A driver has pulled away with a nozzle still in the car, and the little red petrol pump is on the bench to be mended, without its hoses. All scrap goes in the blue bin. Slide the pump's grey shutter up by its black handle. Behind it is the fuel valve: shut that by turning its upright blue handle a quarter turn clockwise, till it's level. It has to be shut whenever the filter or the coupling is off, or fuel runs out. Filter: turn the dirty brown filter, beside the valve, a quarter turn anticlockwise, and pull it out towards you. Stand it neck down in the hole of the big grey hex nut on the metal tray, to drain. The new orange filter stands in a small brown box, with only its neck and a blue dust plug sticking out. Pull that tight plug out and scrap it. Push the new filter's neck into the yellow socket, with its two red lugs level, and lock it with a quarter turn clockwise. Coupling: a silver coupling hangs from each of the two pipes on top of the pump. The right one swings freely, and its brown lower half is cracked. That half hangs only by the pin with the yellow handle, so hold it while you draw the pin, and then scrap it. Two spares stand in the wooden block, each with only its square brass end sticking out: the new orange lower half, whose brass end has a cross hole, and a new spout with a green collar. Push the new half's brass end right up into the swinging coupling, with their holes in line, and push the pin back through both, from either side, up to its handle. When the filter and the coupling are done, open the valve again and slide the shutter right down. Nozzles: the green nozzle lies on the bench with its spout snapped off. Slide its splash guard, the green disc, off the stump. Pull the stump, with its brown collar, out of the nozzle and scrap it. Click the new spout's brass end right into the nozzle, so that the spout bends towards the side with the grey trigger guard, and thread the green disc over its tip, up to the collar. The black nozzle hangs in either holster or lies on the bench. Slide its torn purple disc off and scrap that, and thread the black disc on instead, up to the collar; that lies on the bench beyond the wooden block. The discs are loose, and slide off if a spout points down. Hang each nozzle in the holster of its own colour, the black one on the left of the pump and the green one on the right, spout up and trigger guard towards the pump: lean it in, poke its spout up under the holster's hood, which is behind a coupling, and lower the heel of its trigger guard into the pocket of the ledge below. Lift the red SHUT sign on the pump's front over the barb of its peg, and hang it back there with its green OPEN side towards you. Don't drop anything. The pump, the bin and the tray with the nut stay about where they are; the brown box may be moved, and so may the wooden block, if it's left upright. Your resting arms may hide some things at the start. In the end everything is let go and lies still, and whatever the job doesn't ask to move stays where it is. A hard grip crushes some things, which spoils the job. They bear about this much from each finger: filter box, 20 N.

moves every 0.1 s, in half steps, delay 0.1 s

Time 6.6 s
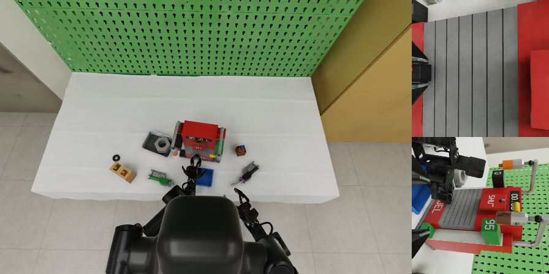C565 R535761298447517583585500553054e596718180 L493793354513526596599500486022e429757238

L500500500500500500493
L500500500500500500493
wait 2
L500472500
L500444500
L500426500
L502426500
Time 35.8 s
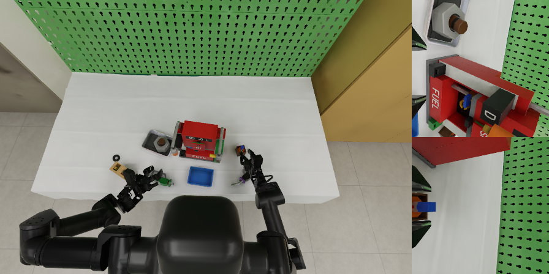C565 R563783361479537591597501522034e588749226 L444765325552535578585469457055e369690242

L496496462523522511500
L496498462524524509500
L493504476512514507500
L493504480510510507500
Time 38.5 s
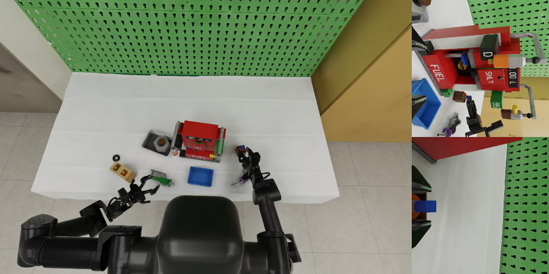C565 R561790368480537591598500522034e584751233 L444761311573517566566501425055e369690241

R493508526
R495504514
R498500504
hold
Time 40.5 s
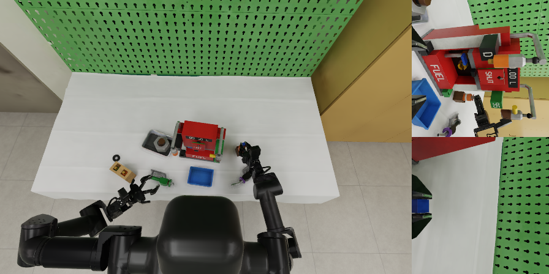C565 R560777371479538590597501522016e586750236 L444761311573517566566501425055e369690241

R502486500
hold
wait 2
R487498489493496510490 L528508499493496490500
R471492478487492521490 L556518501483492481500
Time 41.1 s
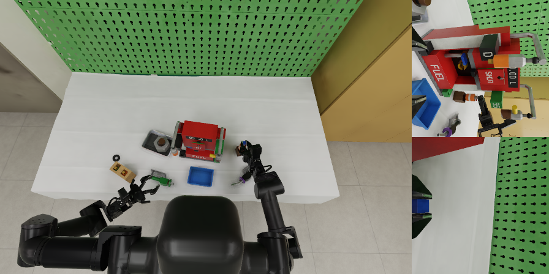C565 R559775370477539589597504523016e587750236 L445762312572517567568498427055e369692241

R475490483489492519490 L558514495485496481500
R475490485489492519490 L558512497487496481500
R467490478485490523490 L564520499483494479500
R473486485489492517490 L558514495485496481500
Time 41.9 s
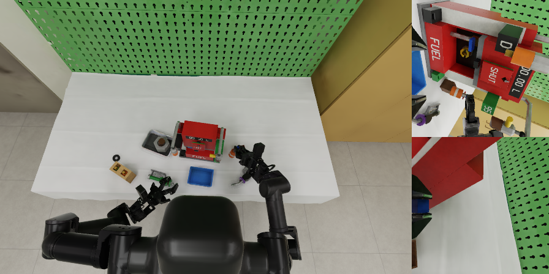C565 R548772361454545577588536531016e586750237 L469769312570513570569464437055e374711245

R467486480487490525490 L562520499481494479500
R475488487491492520490 L556514495485496483500
R477492487489492519490 L554514497487494483500
R467492480485490523490 L562520499483492479500
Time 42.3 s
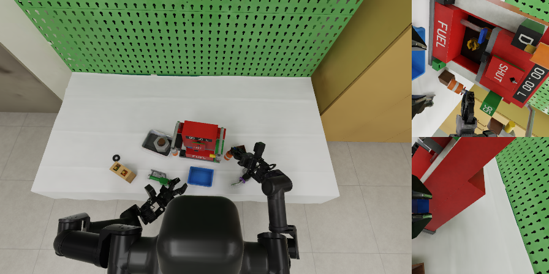C565 R542770357442544569579552533016e585750239 L479772313568512572566449445055e380721246

R475492487489494519490 L556516497485496481500
R475494487489494519490 L556514499487496481500
R467498480485490523490e501498512 L562518499483492479500e547558488
R473496487489492519490e507496510 L554512497487494481500e541548486
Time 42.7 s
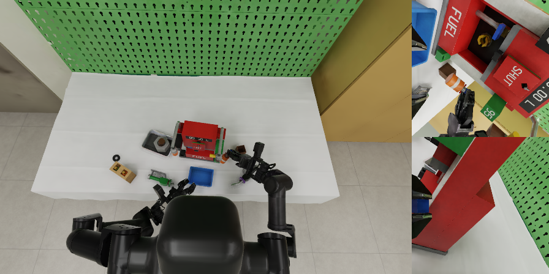C565 R535769353431541560567567531016e583751241 L492776313567511574560434455055e386730247

R473502483487490519490 L524506497494498492500
R463504474483488527490
R457506474480488531490
R457506476480488531490
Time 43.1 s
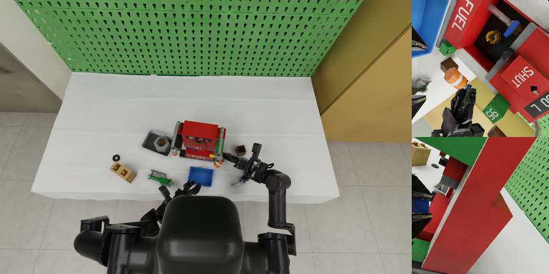C565 R529771348421535550552581527016e583750243 L495777312567511574558431457055e390735245

R457508474480486531490e507496516
R457510474480486531490e513492515
R459520472480486529490
R457518472480486529490
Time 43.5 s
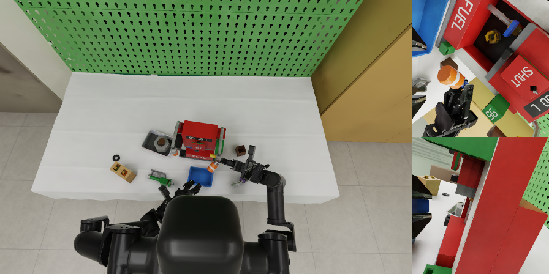C565 R521773342410521538530594519016e583750246 L495777312567510574558431457055e390735245

R473510485487492517490
R475506489489494515490
R473506485489492519490e509492515
R469510480487492519490e513492515
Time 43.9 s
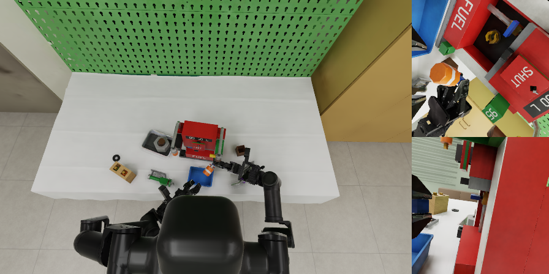C565 R515774338405511531515598511016e582750248 L495777312567510574558431457055e390735245

R485510489491494510490
R486504491495496510490
R488502493495496510490
R486508491494496508490
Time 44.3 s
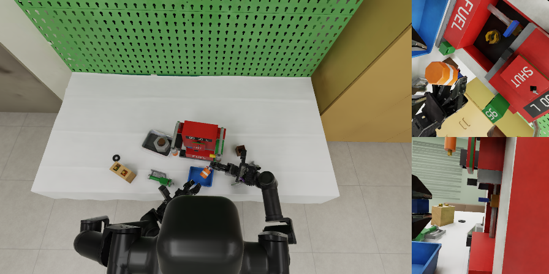C565 R512776336404506527508600506016e583749250 L495777312567510574558431457055e390735245

R484504491493496510490
R484502491493494510490e505494512
R484504491493494510490e507494514
R488504495496496506490
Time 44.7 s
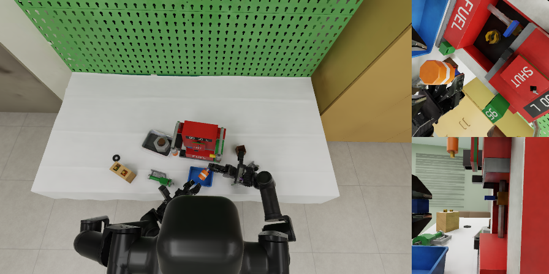C565 R510777334403500524501600502016e583749252 L495777312567510574558431457055e390735245

R492502498
R496498500
R496498500
R496498500
R496498500
R496498500
hold
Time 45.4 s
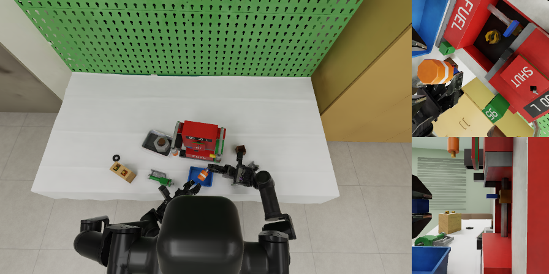C565 R509777334403500523500600501016e583748253 L495777312567510574558431457055e390735246

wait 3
L509502511
L515504519502500498500
L519498523506500498500
L517498519
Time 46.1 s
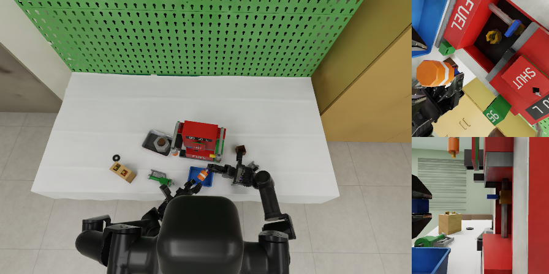C565 R509777334403500523500600501016e583748253 L496778315567510574558431457055e392736246

L515498515
L511498513
L511498513
L511498515
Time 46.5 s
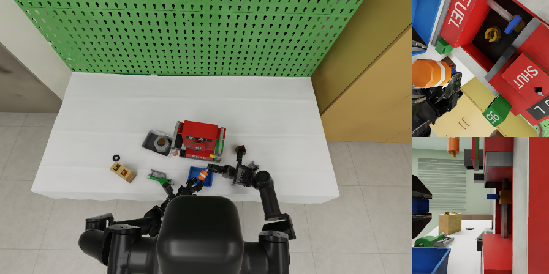C565 R509777334403500523500600501016e583748253 L499778317567509574558432456055e394738248

L511498515
L508496508
L504496504
L504496502
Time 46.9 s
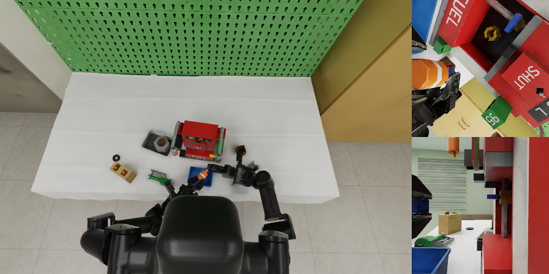C565 R509777334403500523500600501016e583748253 L500779318567509574558432456055e395739248

L504496502
L504496502502500498460
L504496502502500498460
L502498502502500500460
L500498500502500500462
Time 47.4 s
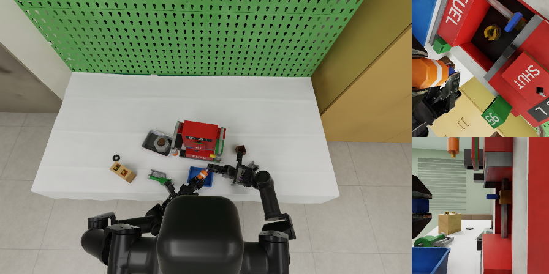C565 R509777334403500523500600501016e583748253 L500778319567508574558432456038e395739248

L500498500500500500463
L500498500500500500463
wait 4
R511498513
R519498523
R522498531
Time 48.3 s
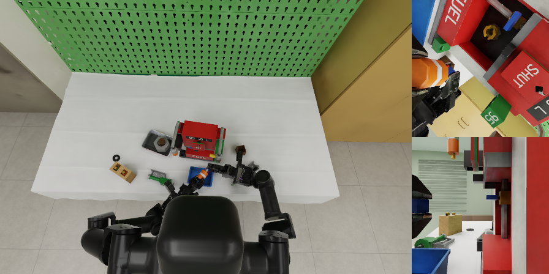C565 R509777335402498522498600500016e583748255 L500778319567508574558432455038e395739249

R521500527
R515500519
R513502515
R513500517
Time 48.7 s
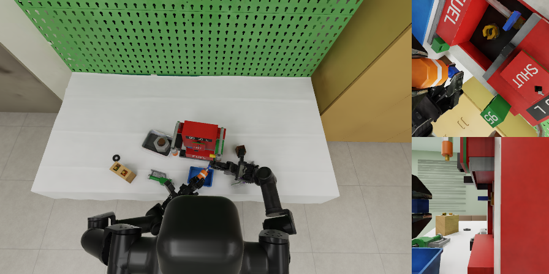C565 R512777339403499523499600501016e584746259 L500778319567508574558432455038e395739249

R513500515
R513500515
R513500515
R509500513
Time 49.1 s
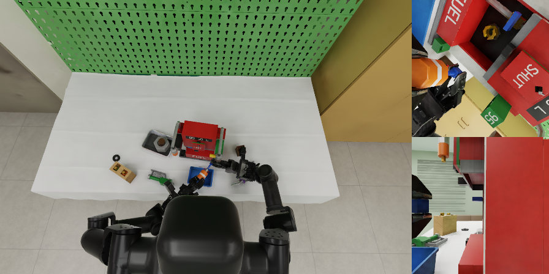C565 R514776342403499523499600501016e584745261 L500778319567508574558432455038e395739249

R506502506e512490507
R504502502e512492503
R506504500
R504502502
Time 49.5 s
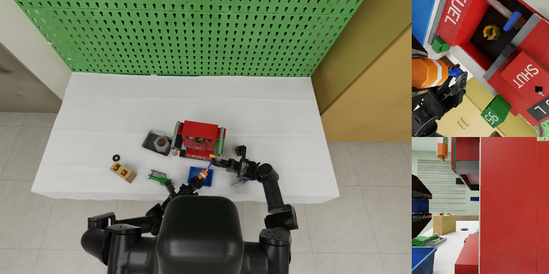C565 R514777342403499523499600501016e586743262 L500778319567508574558432455038e395739249

R504500504
R504500502
hold
hold
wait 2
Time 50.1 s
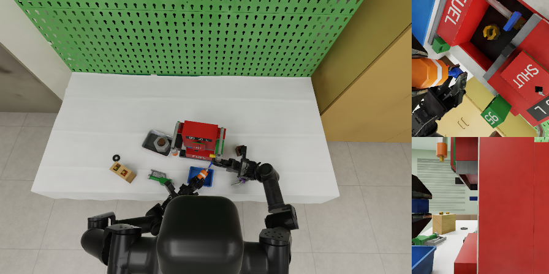C565 R515777342403500523500600501016e586743262 L500778319567508574558432455038e393737248

L472492501
L442484501
L434480503
R491504487507502490490 L434478503
R483506475511506481490 L432476502
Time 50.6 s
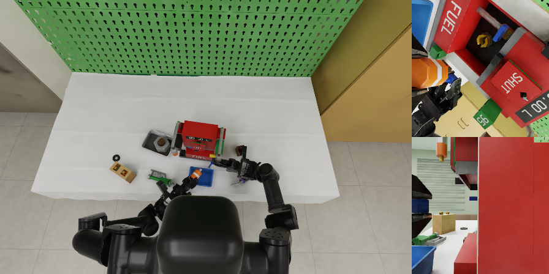C565 R514777342403503524504600503016e586744260 L488775318567508574558432455038e387731247

R482506467511506483490 L434478505
R484508465511506483490 L434478505
R482508465513506479490 L432476504
R482506467511504481490 L434478503
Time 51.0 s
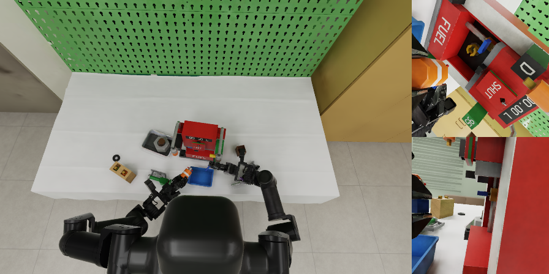C565 R510778337406515529519597512016e587748248 L475771319567509574558431455038e380722245

R480510461513506477490 L464486502
R478510457518508471490 L490494501
R473510448518506469490 L502496502
R473510450518508469490 L500496504
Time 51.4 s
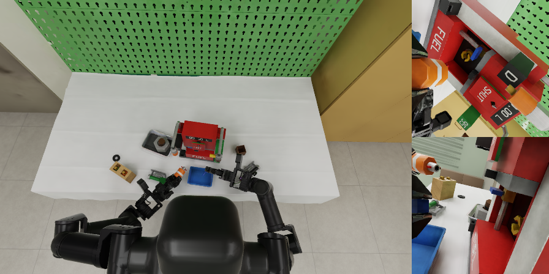C565 R506780329412530537540589521016e587750236 L470770319567509574558432456038e377717245

R471510450518508469490 L500496504
R467510448516506471490 L500496502
R467508450518506471490
R469508450518508471490
